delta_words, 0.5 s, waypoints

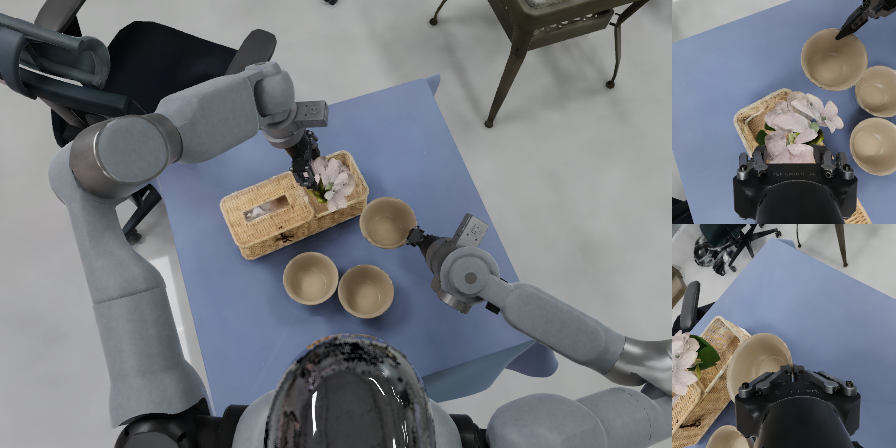R 153 1185 475, -19 79 58, 84 44 -33, 4. L -45 1143 587, 28 96 -2, -7 0 -100, 62. Camera 1307, -1 92 38, 100 1 0

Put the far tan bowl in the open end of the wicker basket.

R left 1 up 19 away 1 tipaway 0 close 3 L right 1 up 38 tipaway 0 close 6
